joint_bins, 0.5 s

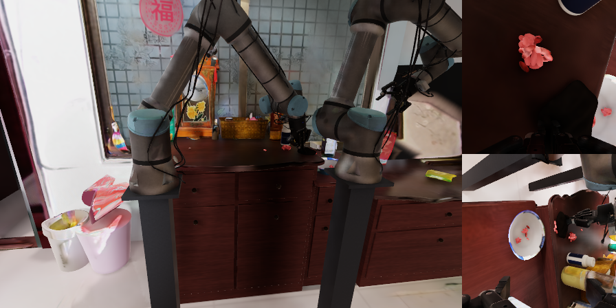R joints 16 -73 91 -63 -70 -70, 322 -667 324, 15 73 -67, 15 65 74, 88. L joints 14 -57 103 -154 -89 85, 303 -273 132, 10 -28 -95, 32 -90 30, 9. Camera -715 199 445, 95 -13 -30, -13 -99 1

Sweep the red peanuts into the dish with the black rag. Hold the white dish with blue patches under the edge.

128 128 128 128 128 128 255 126 138 111 134 130 127 0
